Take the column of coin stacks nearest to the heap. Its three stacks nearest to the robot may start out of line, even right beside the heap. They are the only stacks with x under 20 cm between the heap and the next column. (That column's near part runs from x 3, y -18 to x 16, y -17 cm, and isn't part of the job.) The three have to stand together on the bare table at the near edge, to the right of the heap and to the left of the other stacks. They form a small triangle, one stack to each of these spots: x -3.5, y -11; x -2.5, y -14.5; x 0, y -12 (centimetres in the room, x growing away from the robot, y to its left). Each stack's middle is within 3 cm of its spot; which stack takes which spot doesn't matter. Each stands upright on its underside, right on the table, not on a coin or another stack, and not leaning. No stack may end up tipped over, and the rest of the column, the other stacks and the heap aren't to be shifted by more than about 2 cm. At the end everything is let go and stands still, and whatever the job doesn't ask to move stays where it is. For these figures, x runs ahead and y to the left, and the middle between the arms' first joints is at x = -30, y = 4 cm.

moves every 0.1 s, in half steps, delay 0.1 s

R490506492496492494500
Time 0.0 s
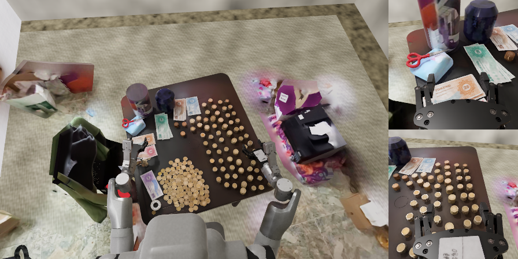C562 R558755370469530590595502532071e558777247 L420780388509524597600500491070e418778247

R479512485489484488500
R473522477485476483494
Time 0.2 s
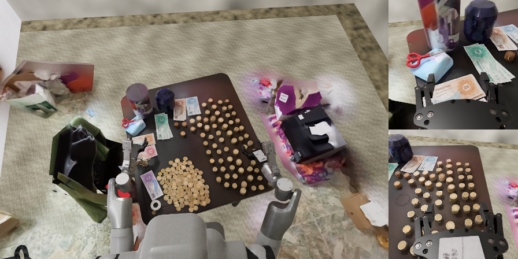C562 R557756369466533588594501535071e561777246 L420780388509524597600500491070e418778247

R469526475485474479494
R469532473483474479491
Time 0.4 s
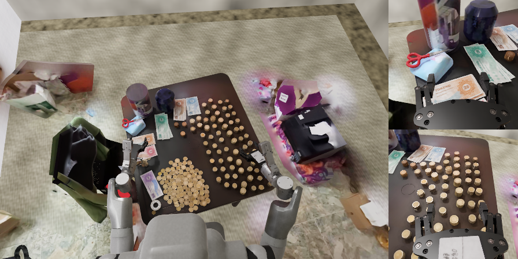C562 R554758366461539583590497544068e567774246 L420780388509524597600500491070e418778247

R469536473483472479494
R471538473483472479493
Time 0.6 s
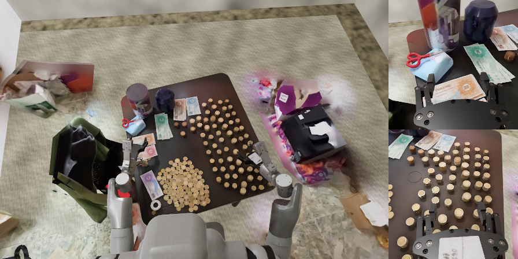C562 R550761364456547577585493553063e574771246 L420780388509524597600500491070e418778247

R471540475483474479495
R469540473483474479493
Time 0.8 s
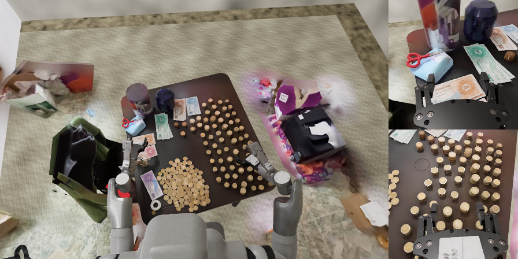C562 R547765361453554569579491561059e580767247 L420780388509524597600500491070e418778247

R469538475485474479495
R469538475485472479493
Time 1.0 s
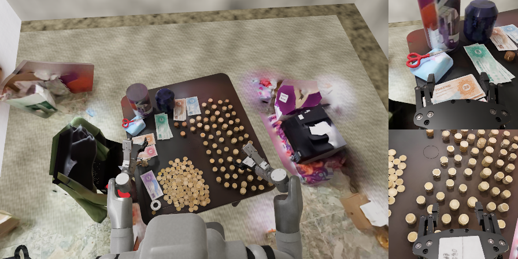C562 R543769358451562561572489569055e585764248 L420780388509524597600500491070e418778247

R469540475485472481495e557444527
R471540477485472481493e556440533
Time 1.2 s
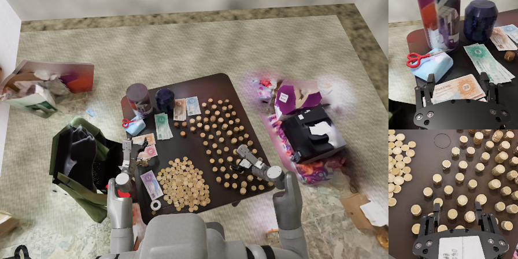C562 R540773355449568552564489576052e590759251 L420780388509524597600500491070e418778247

R473544475485474477495
R471542475485474479494
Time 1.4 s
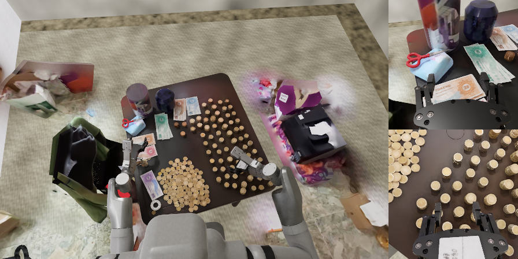C562 R537777353450575544555489583048e595753254 L420780388509524597600500491070e418778247

R469542475485472479500
R471542477485472479500e523450559
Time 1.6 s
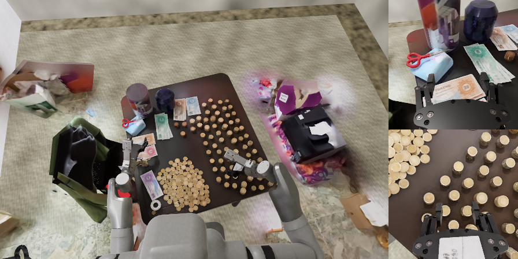C562 R534782350452581534546490588045e598749258 L420780388509524597600500491070e418778247

R471540479485474481500e517452561
R488524491491484486500
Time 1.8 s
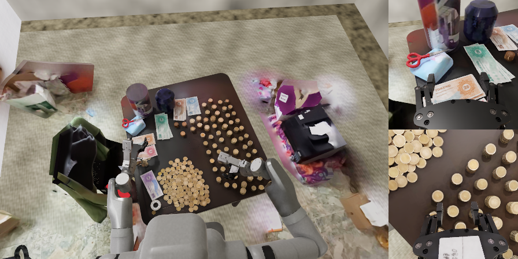C562 R530787347455586525536493593044e600745264 L420780388509524597600500491070e418778247

R486520493494486490500
R486524491493486488500
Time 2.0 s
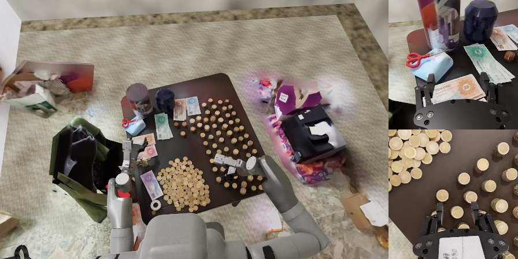C562 R529789346457588519531494595044e600743268 L420780388509524597600500491070e418778247

R481524487492486490500e500476538
R484514493494488492500e503472532
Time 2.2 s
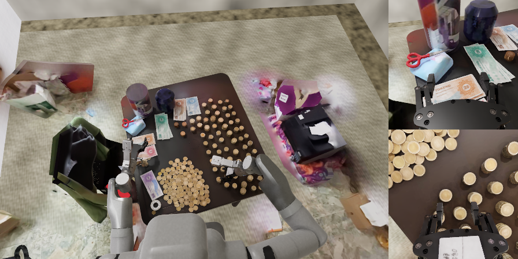C562 R527792344460590514525496597044e600742271 L420780388509524597600500491070e418778247

R496512498498492492500
R494510496498492494500
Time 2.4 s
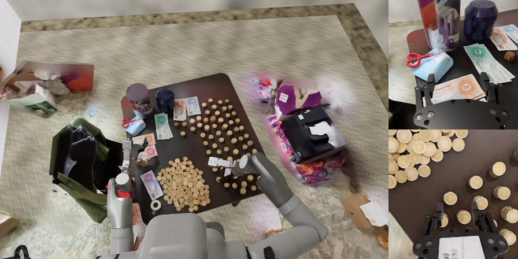C562 R526794343462592511522497598044e600740274 L420780388509524597600500491070e418778247

R492510494496492496500
R490508496496494496500e501478522
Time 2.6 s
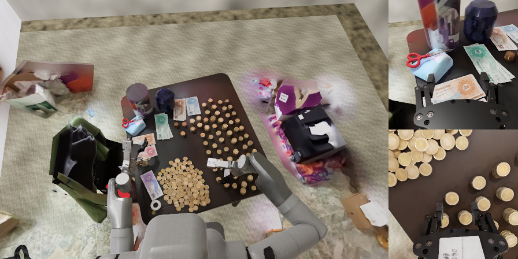C562 R525795342463593509519498598044e599739276 L420780388509524597600500491070e418778247

R492508498498496496500e503474522
R500508500498494494500
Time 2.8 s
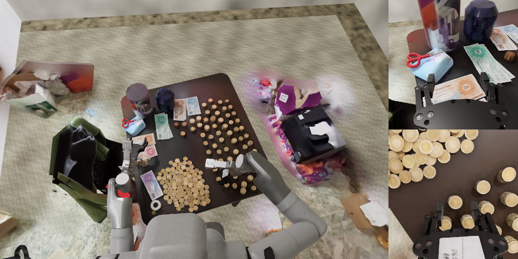C562 R524796342464593506517500599044e599738278 L420780388509524597600500491070e418778247

R498506498498496496500
R496502500
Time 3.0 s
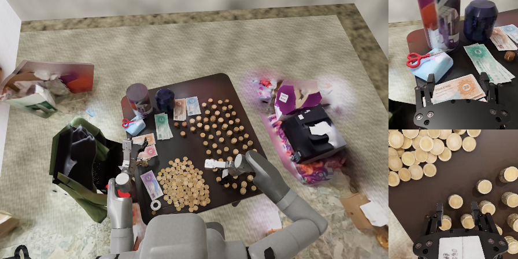C562 R524797341465594505515500599044e599736279 L420780388509524597600500491070e418778247

Re502490506
Re502490506
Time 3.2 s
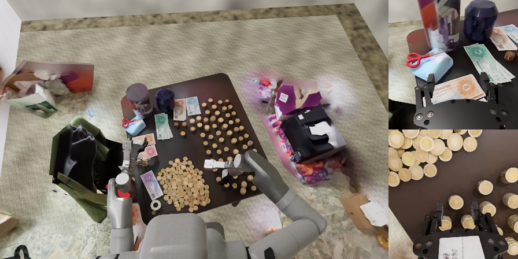C562 R523797341466594504515501599044e599736280 L420780388509524597600500491070e418778247

R504500504
hold
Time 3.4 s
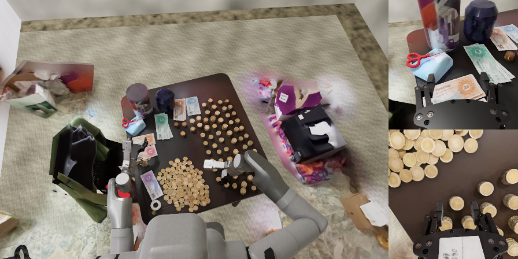C562 R523797341466594504514501599044e599735280 L420780388509524597600500491070e418778247

hold
R500514502
R496528502
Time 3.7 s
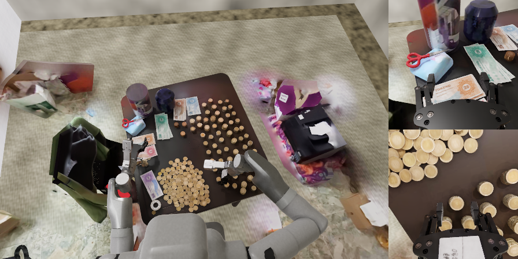C562 R523798342466594505514500599044e599735280 L420780388509524597600500491070e418778247

R496538496
R496540494
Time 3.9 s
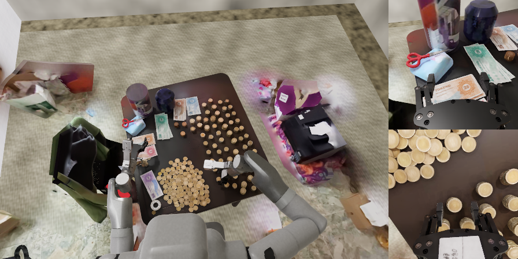C562 R523800342466594505515500599044e599736280 L420780388509524597600500491070e418778247

R498530496e500498504
R498520496e500492506
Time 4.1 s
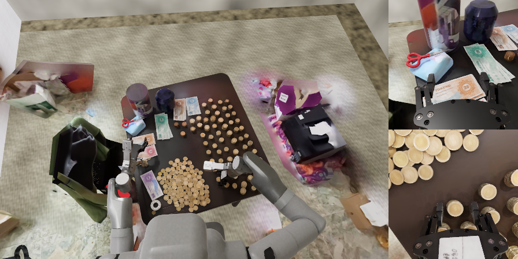C562 R523804342466594505515500599044e598737280 L420780388509524597600500491070e418778247

R504506502500500498468
R502500502500500498468
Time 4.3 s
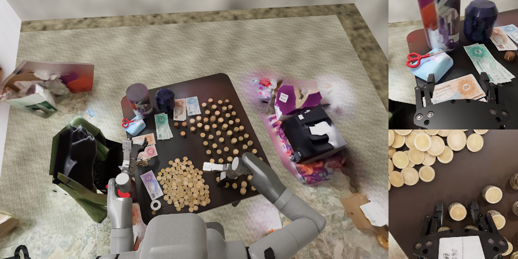C562 R523806341466594505514500599039e598737280 L420780388509524597600500491070e418778247

R500498502500500500478
R500498500500500500487
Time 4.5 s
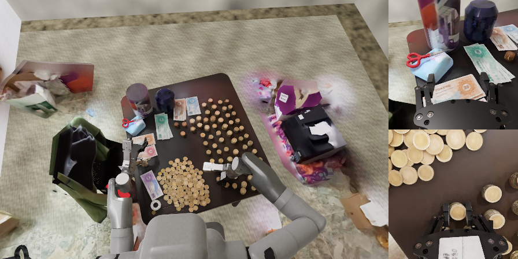C562 R523806341466594505514500599025e598736281 L420780388509524597600500491070e418778247

R500498500500500500487
R500500500500500500487
R500484500
R500468500
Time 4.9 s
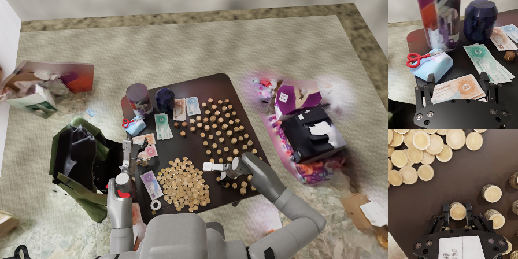C562 R523806341466594504514501599025e599736281 L420780388509524597600500491070e418778247

R498456504
R498452504
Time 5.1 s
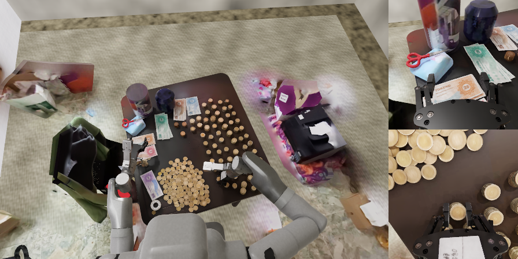C562 R523802341466594504514501599025e599735281 L420780388509524597600500491070e418778247

R500468504
R500486504
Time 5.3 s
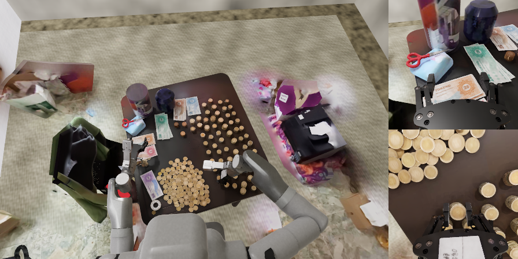C562 R523798341466594504514501599025e599734281 L420780388509524597600500491070e418778247

R500496500
hold
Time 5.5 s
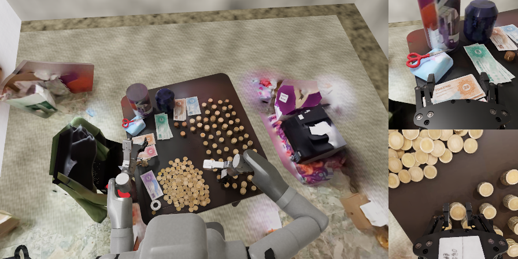C562 R523798341466594505514500599025e600733281 L420780388509524597600500491070e418778247

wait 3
R495496478
R488496453
R485500433
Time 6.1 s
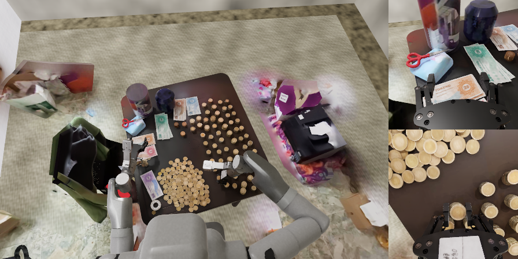C562 R522797339466594505515500599025e600733280 L420780388509524597600500491070e418778247

R485502427
R487504445
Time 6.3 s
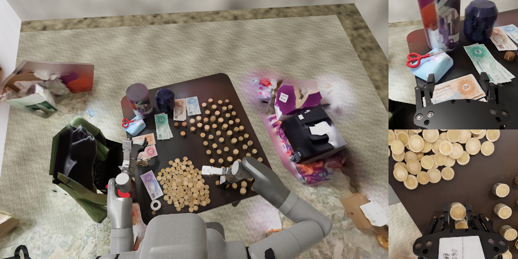C562 R520796332466594505515500599025e602733277 L420780388509524597600500491070e418778247

R487504443
R487504439
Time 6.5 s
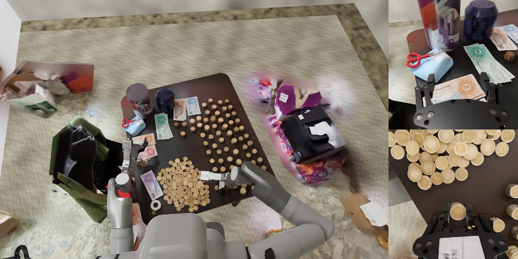C562 R519796327466594505515500599025e603732274 L420780388509524597600500491070e418778247

R487504443
R490512454
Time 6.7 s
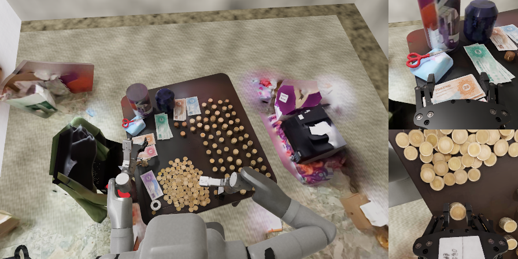C562 R518797321466594505515500599025e604732272 L420780388509524597600500491070e418778247

R492518462
R495518468
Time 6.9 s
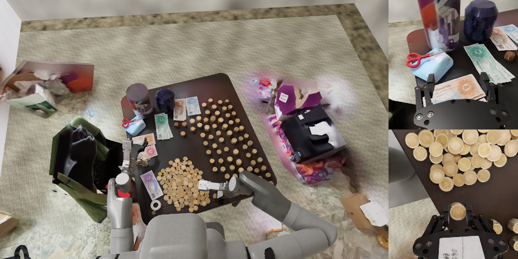C562 R517798317466594505515500599025e604732270 L420780388509524597600500491070e418778247

R497520482
R500522494e502496500
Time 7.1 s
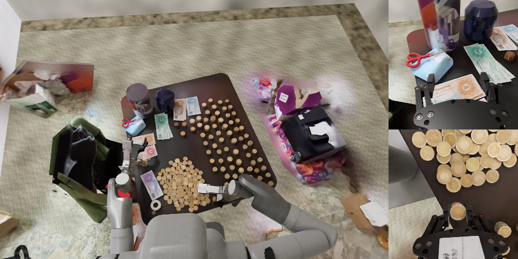C562 R516799315466594505514500599025e605733269 L420780388509524597600500491070e418778247

R500522496e502496502
R502518500
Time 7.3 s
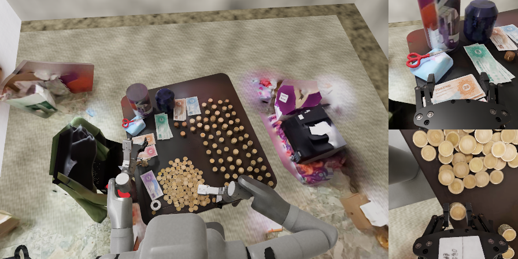C562 R516801314466594505514500599025e605733269 L420780388509524597600500491070e418778247

R502516502
R500512500
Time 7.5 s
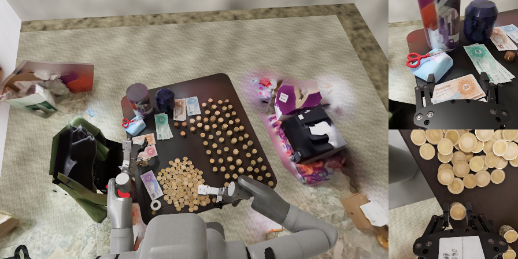C562 R516803314466594505514500599025e605732269 L420780388509524597600500491070e418778247

R498512496
R498514496
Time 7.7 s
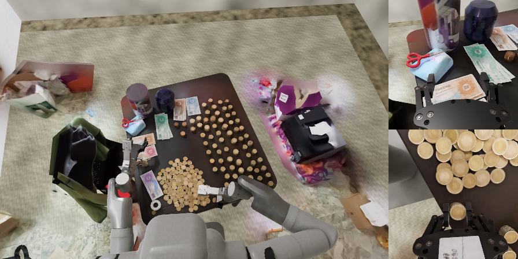C562 R517803314466594505515500599025e605733269 L420780388509524597600500491070e418778247

R498514496
R498510498500500500514
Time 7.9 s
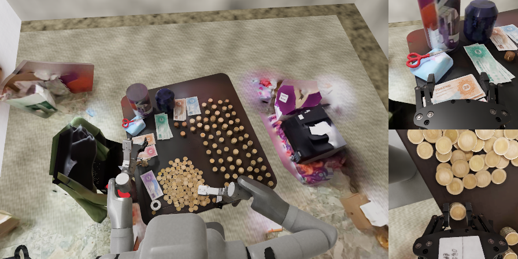C562 R517804314466594505515500599025e605733269 L420780388509524597600500491070e418778247

R498506498500500500512
R500504496500500500510
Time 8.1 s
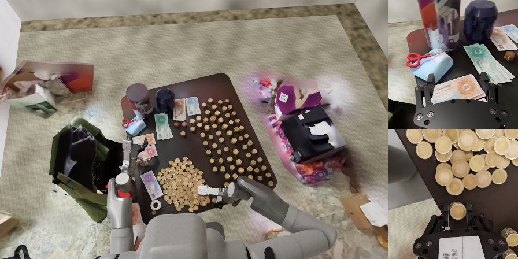C562 R516805314466594505515500599030e604733269 L420780388509524597600500491070e418778247

R500504496
R500502496
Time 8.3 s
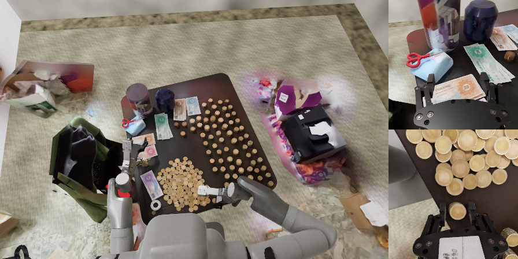C562 R516805314466594505515500599035e604733269 L420780388509524597600500491070e418778247

R500502498
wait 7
R500478500
R500456500
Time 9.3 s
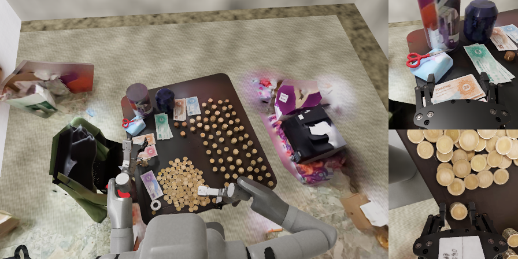C562 R516805314466594505515500599035e605733269 L420780388509524597600500491070e418778247

R501448528
R503454554
